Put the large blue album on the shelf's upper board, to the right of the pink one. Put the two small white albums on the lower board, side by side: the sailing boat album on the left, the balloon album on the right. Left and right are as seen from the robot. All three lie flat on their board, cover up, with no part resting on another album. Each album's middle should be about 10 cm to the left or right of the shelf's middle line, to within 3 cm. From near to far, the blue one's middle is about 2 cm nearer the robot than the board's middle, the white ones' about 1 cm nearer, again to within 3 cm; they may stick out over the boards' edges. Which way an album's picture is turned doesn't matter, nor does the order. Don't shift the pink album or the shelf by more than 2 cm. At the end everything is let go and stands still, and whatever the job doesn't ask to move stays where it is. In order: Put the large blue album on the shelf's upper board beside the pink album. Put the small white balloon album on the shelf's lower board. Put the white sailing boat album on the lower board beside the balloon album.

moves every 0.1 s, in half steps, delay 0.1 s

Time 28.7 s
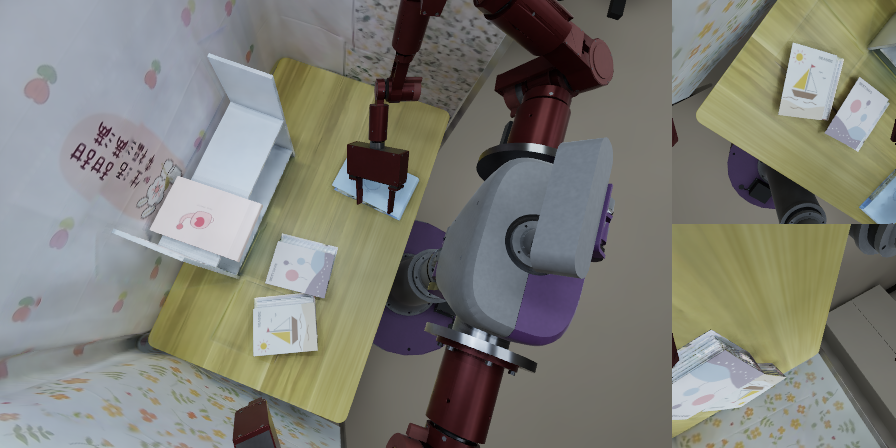C577 R523734321501560420567441456092e530598384 L468657203476596512470481593092e576566192

R508514559467550438500e456586542
R514514563468546439500e461588538
R515512563472540444500e468582534
R515510556478532455500e478568526
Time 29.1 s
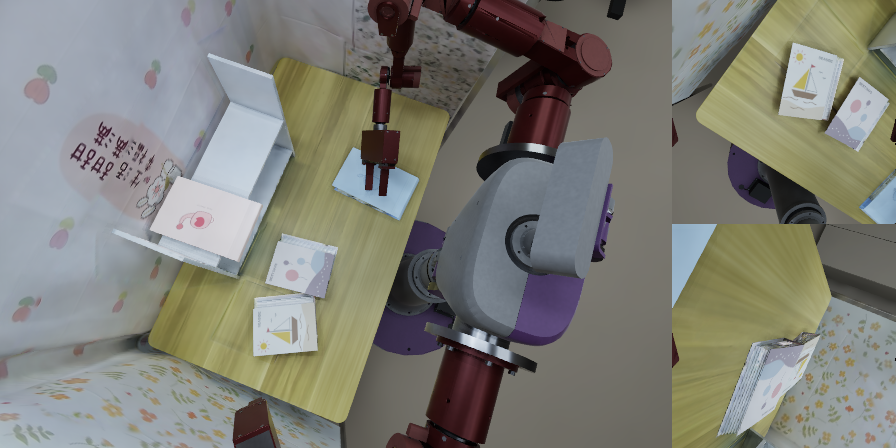C577 R525737336493540408512409460092e522616393 L468657203476596512470481593092e576566192

R513508544485524465500e484552519
R507504525490512480500e491530510
R504502509495504493500e495514504
hold
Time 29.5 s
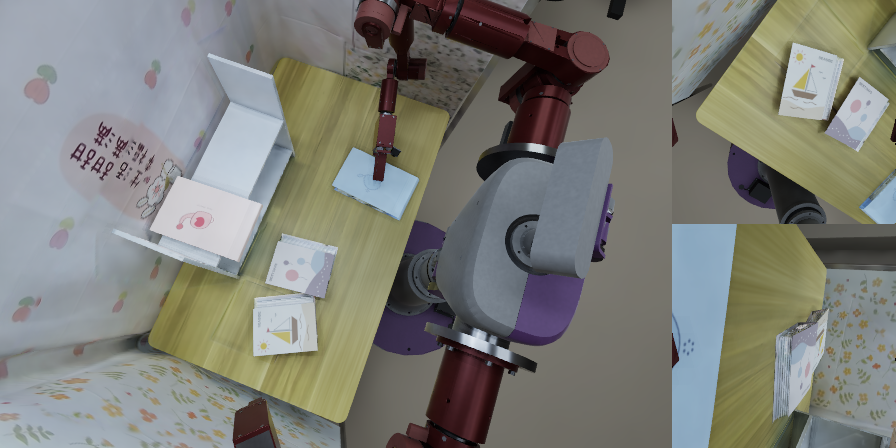C577 R526737341490535407497406465092e519623395 L468657203476596512470481593092e576566192

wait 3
R500502500
R500504500
R500504500
R500506500
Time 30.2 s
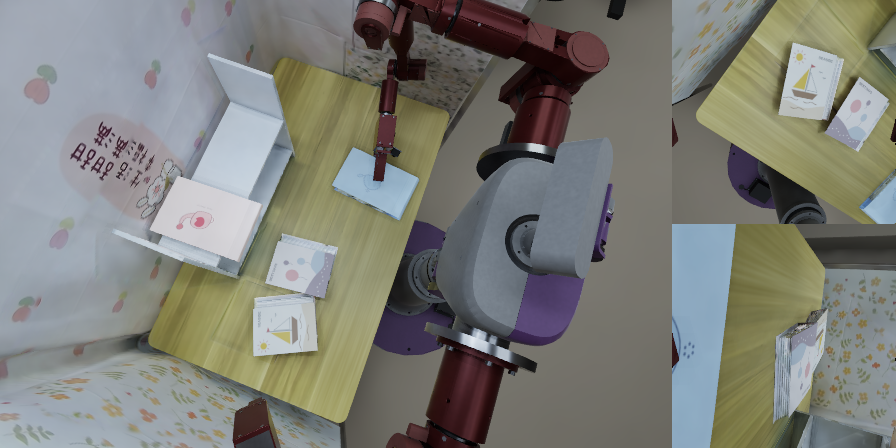C577 R527738341490535407496406465092e519624396 L468657203476596512470481593092e576566192

R500506500e507500519
R500504500e510498522
R500504500
R500504500
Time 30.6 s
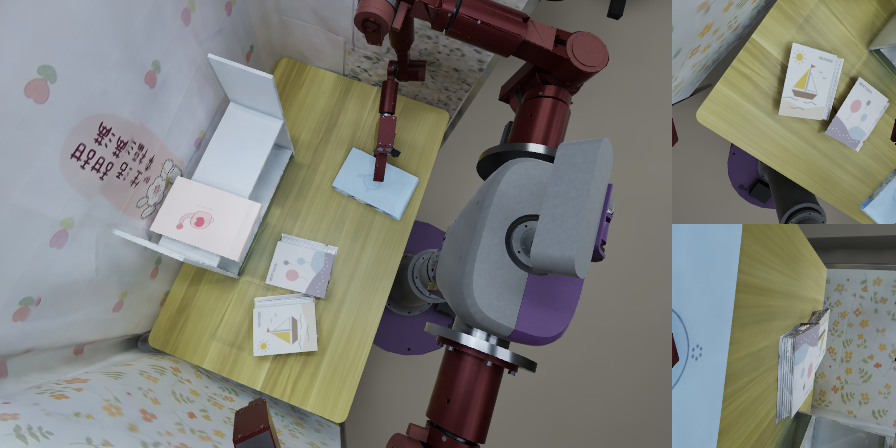C577 R527739341489535407496406465092e520624398 L468657203476596512470481593092e576566192

R500504500
R500506500
R500506500
R500506500
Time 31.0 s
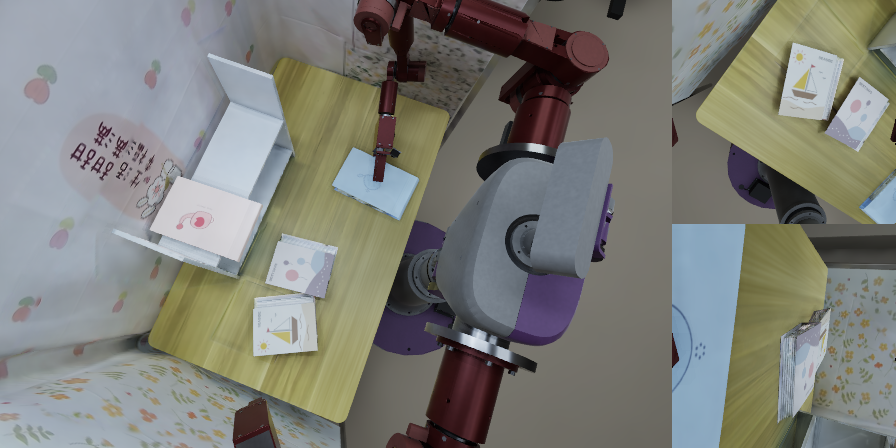C577 R527740341489535407496406465092e520625399 L468657203476596512470481593092e576566192

R500504500
R500504500e504500511
R500506500e505502513
R501506502
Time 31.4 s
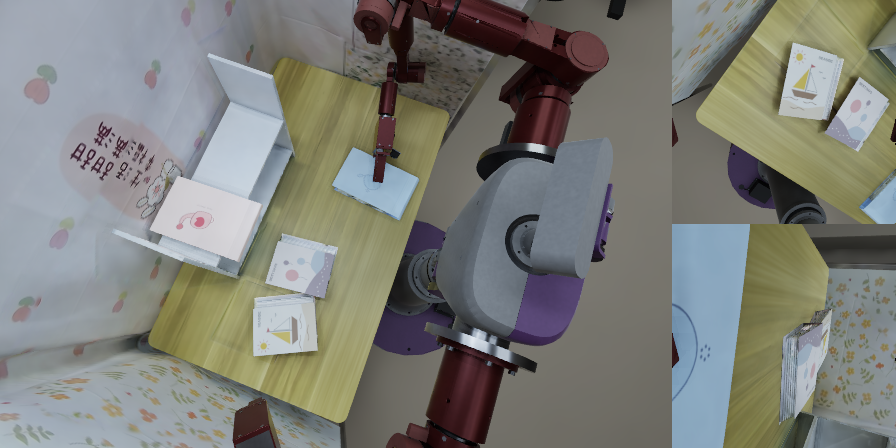C577 R527741341489535407497406465092e520626400 L468657203476596512470481593092e576566192

hold
R500504500
R500504500
R500504500
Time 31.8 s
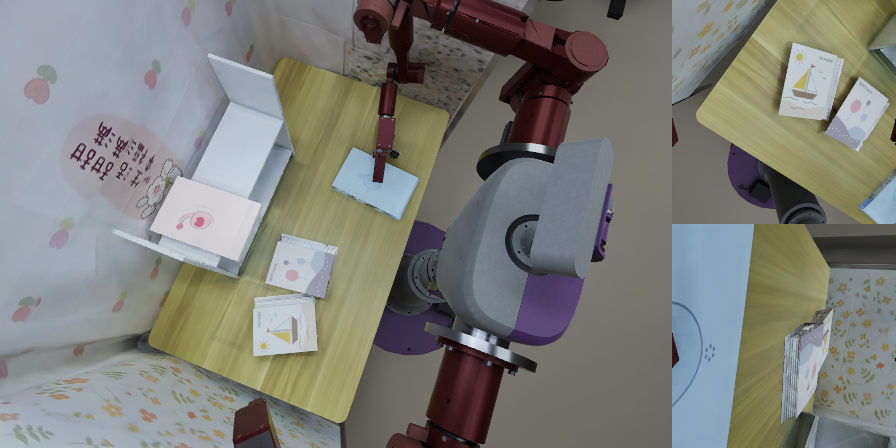C577 R527742341489535407496406465092e520626401 L468657203476596512470481593092e576566192

R500504500
R500506500
R500506500
R500500500
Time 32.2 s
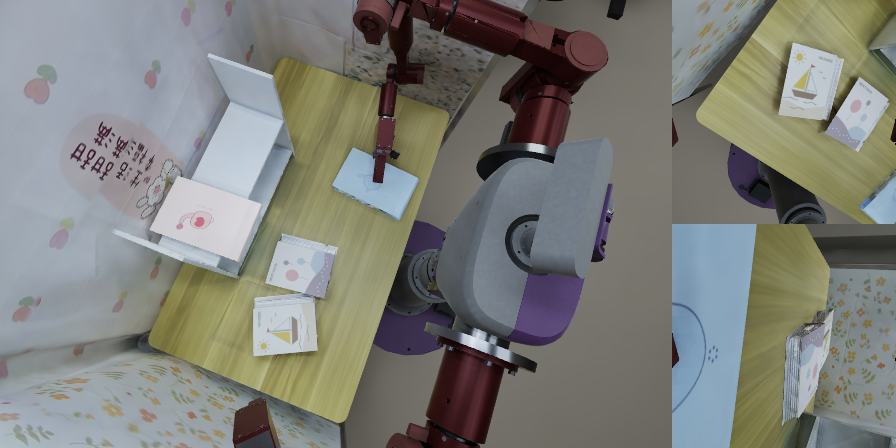C577 R527742341490535407496406465092e520627401 L468657203476596512470481593092e576566192

R500500500
R500500500
R498498501
R499496503
R501496502
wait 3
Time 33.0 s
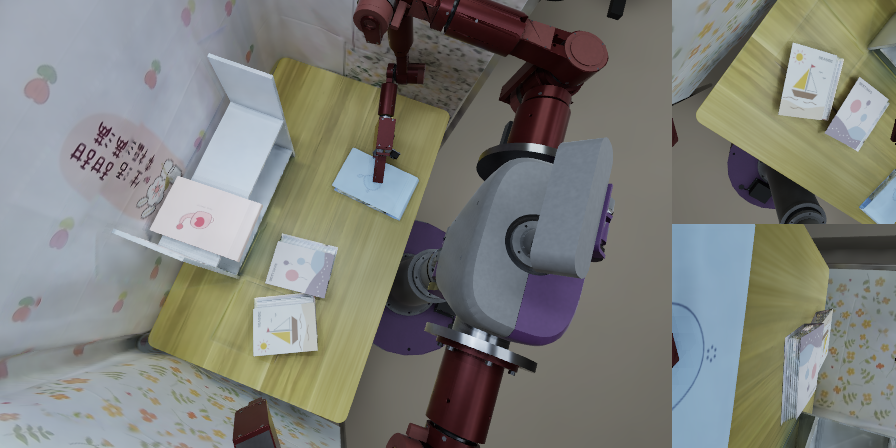C577 R527742341490535407497406465092e520627401 L468657203476596512470481593092e576566192

R500506500
R500512500
R500508500
hold
R506502489
R512502480
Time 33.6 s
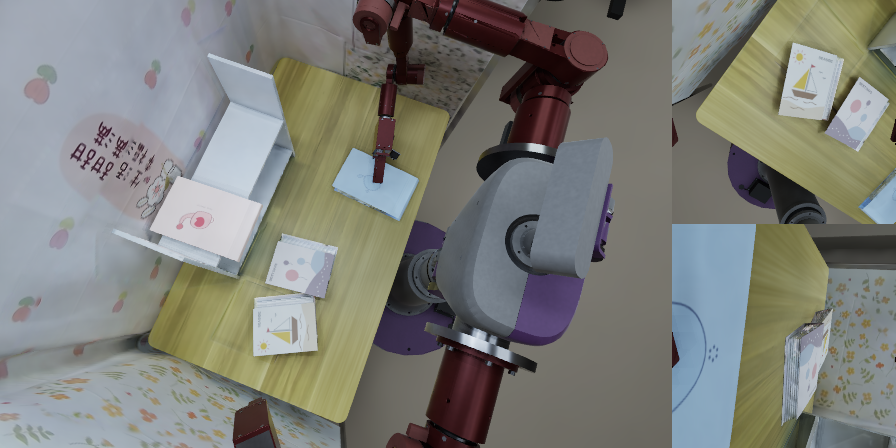C577 R527742340489534407497406466092e520628401 L468657203476596512470481593092e576566192

R515502477
R509502486
R507500484
R508500477502498499500
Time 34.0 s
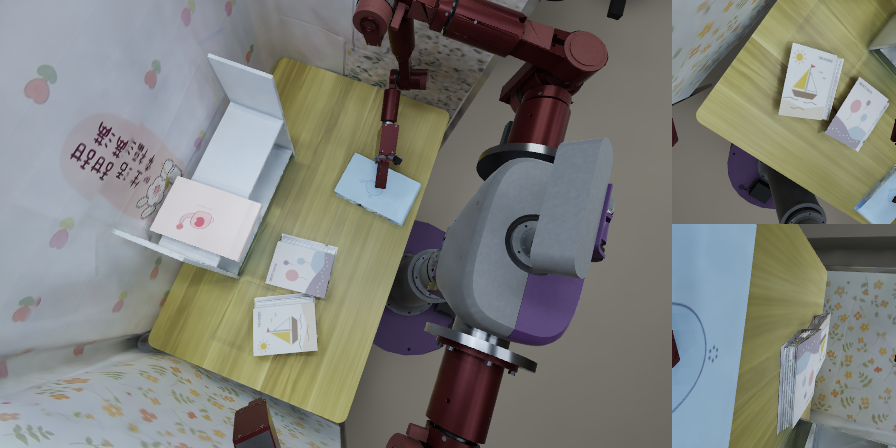C577 R529742336489534407497406466092e520628400 L468657203476596512470481593092e576566192

R510502475
R509502473
R507502474
R509502473499498498500e502500506
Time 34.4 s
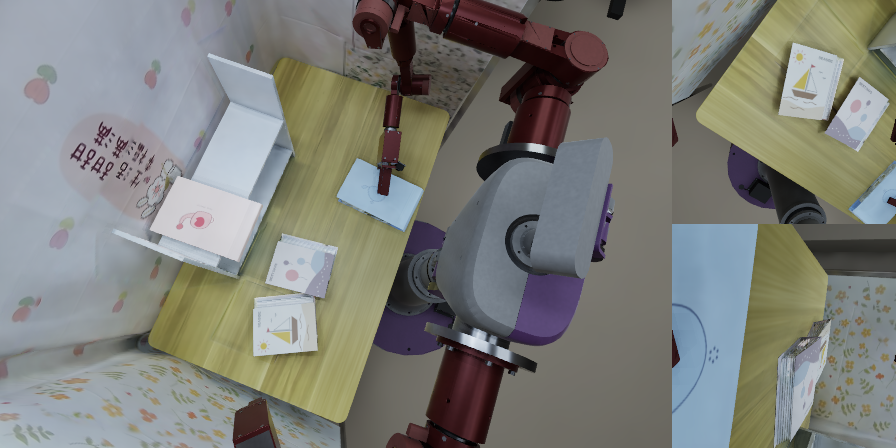C577 R531742330490535407497406465092e519627398 L468657203476596512470481593092e576566192

R510502475e504500509
R507502478
R508500477500498500500
R510500475
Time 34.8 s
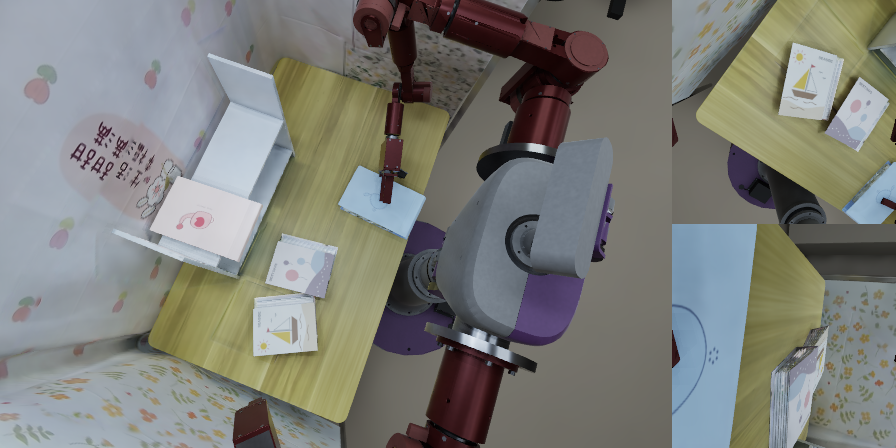C577 R532742324492534406498406466092e519628398 L468657203476596512470481593092e576566192

R510502475500496500500
R512502474
R512500474502496499500e505500509
R512500474e507500512
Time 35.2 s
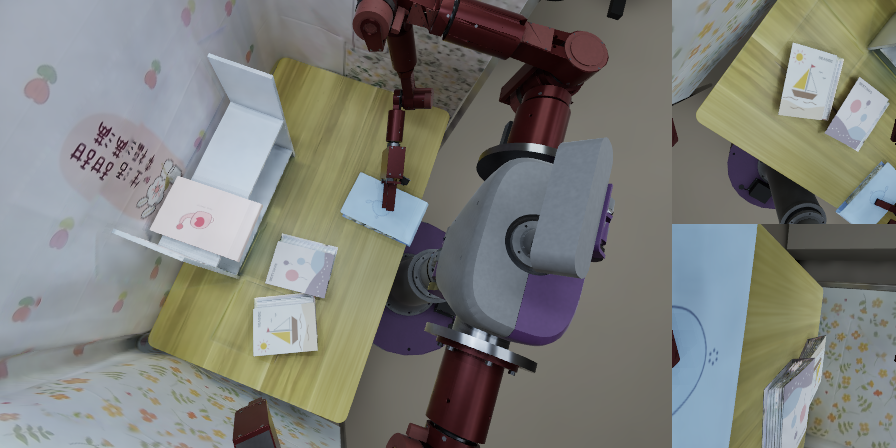C577 R535742319494535406499406466092e519628397 L468657203476596512470481593092e576566192

R510500475
R508502477500498500500
R514502482500496500500
R519500482500496500500
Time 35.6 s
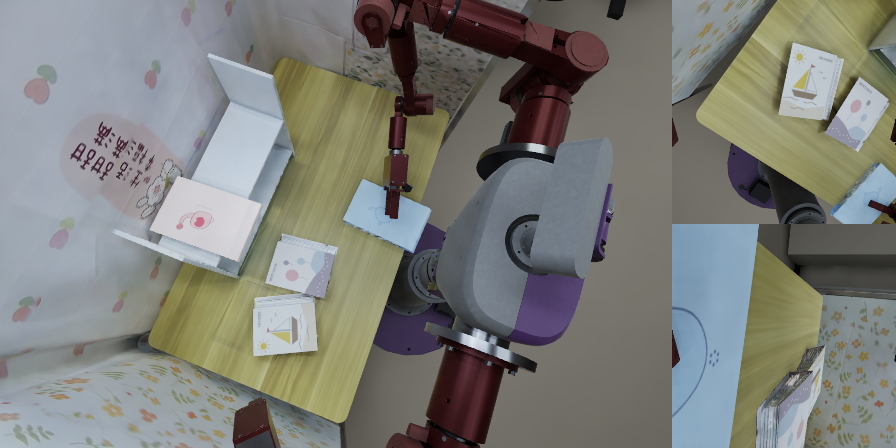C577 R537742314495535406499406465092e519629397 L468657203476596512470481593092e576566192

R517502483500496500500e504506509
R512502487e506504515
R507500495
hold
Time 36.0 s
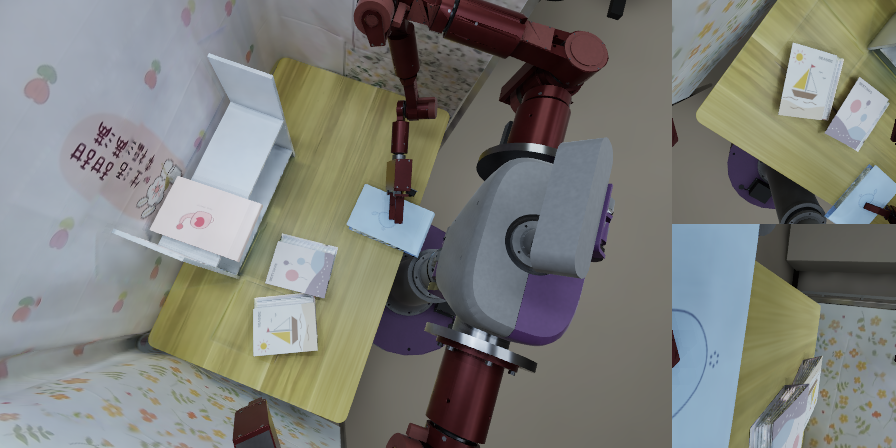C577 R539742312497534406500406466092e519629398 L468657203476596512470481593092e576566192

R500488500496498500500
R500472500491498499500
R500454500478500500500
R500442500468502501500
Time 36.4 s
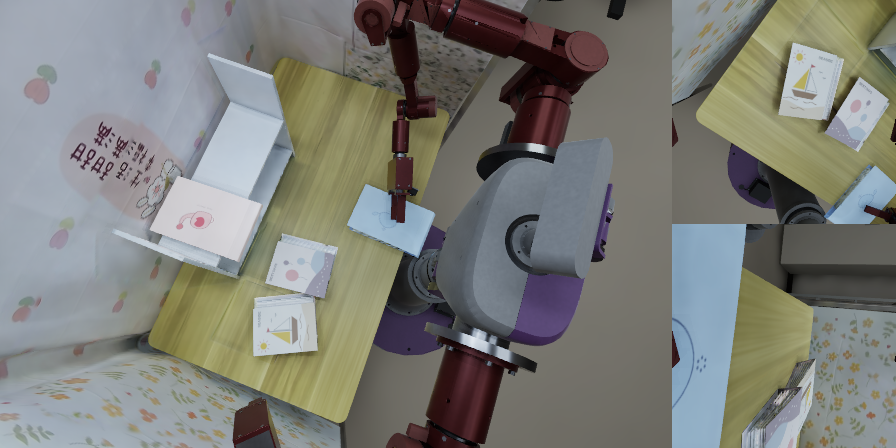C577 R540737312498527404500404473092e520630399 L468657203476596512470481593092e576566192

R501468502481500501500
R500492500
hold
hold
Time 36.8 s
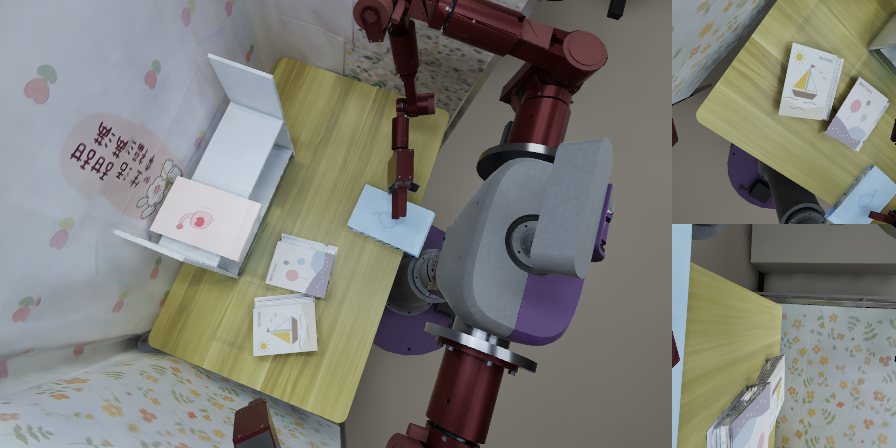C577 R540733312498518402500402482092e520634403 L468657203476596512470481593092e576566192

hold
R506500500496504500500e500514506
R525498497487510501500e498548518
R540496498479518502500e498584529
R545496500477522500500e503604531
R540500504481522501500e508598527
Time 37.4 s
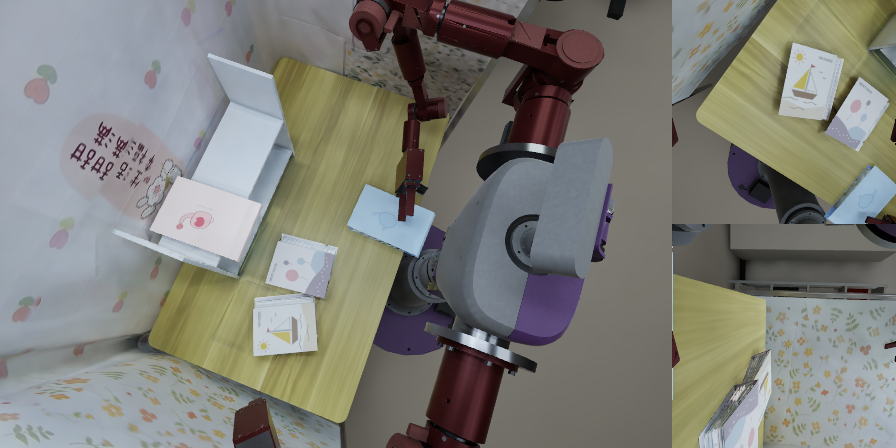C577 R546732311487505401501400495092e520645407 L468657203476596512470481593092e576566192

R526500505489516500500e508564516
R510500503497508497500e505524507
hold
hold
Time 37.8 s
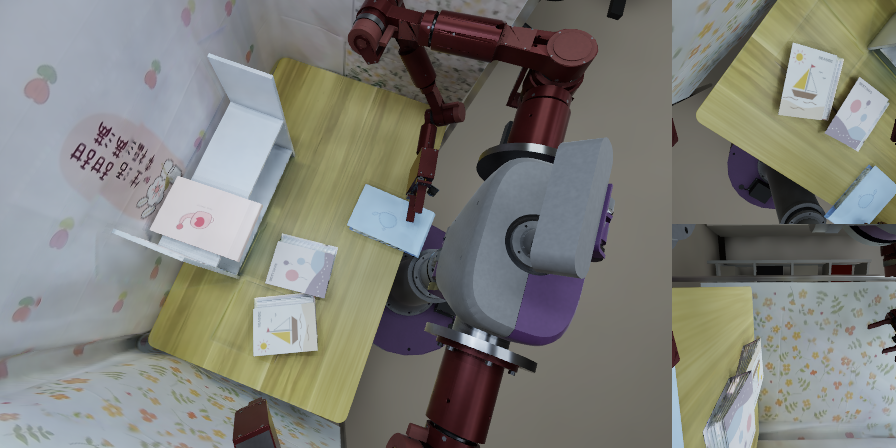C577 R550732312479501402499400500092e521656409 L468657203476596512470481593092e576566192

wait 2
R504500499499500503500e500510500
R516498496493506503500e502536499
R531496492488512502500e506574498
R544498492484518504500e510600494
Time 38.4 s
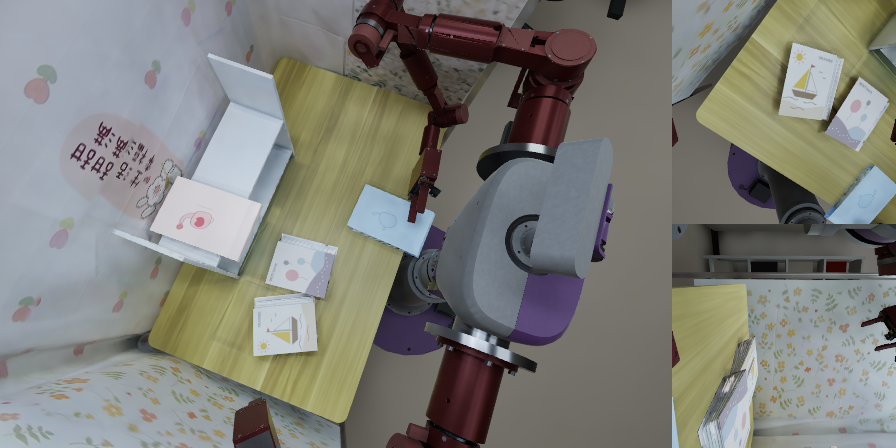C577 R554731311473494404503400506092e523668409 L468657203476596512470481593092e576566192

R549496494482524505500e520622490
R552498497485528501500e533632485
R553500503489530500500e542634482
R552502508493532498500e552630478
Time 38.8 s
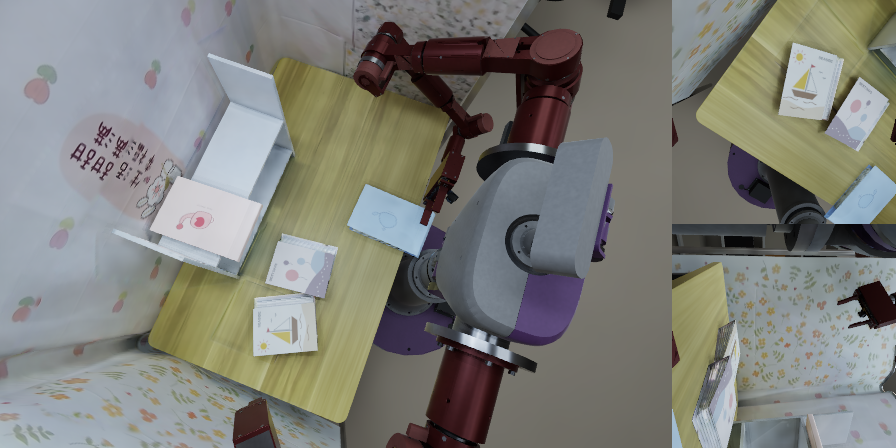C577 R563730312456485412508401513092e528689407 L468657203476596512470481593092e576566192

R549504509497532497500e559620475
R544506509500528496500e557600476
R533506509500520496500e547570482
R522504507500512496500e530542489
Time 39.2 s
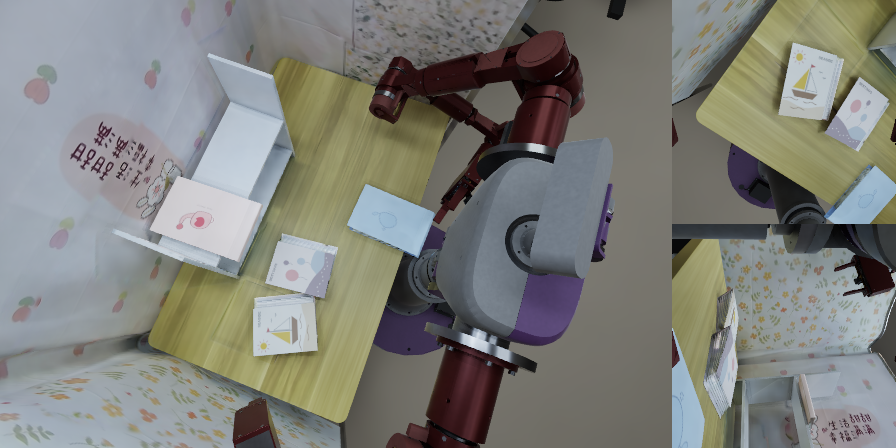C577 R572732314438486423509401511092e538709403 L468657203476596512470481593092e576566192

R510502503e511516496
hold
hold
hold
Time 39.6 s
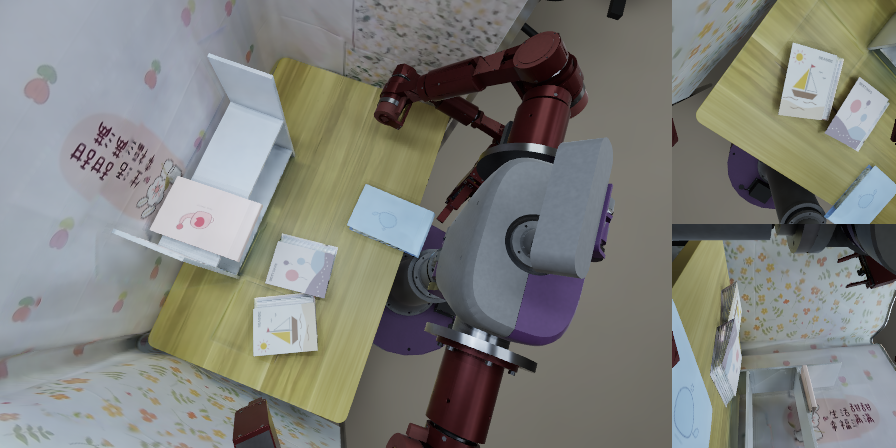C577 R572732314437486424509401511092e541714400 L468657203476596512470481593092e576566192

hold
R511530502502496495500e502510489
R535582508506492487500e511532468
R540588508508492486500e514536465
R523544504504496494500e508518482
R506508500
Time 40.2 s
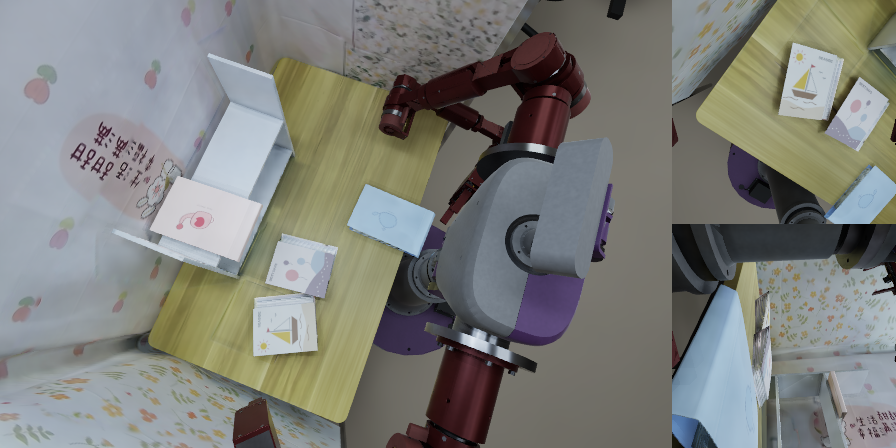C577 R578746316440494420501400507092e542718397 L468657203476596512470481593092e576566192

hold
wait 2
R489522504504502499500e502496512
R468562512512506498500e508490533
R463570516515508499500e512488538
